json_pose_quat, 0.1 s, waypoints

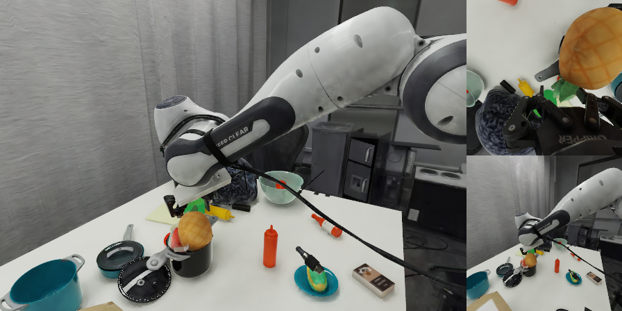R 802 -27 96, 10 -27 -96, 45 87 -19, 72. Camera 368 447 487, 51 -80 -32, -84 -54 -1
{"arm": {"position": [0.802, -0.027, 0.096], "rotation": [0.081, 0.225, 0.964, -0.119], "gripper": 0.072}}

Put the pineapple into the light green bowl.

{"arm": {"position": [0.810, -0.028, 0.087], "rotation": [0.096, 0.233, 0.960, -0.117], "gripper": 0.069}}
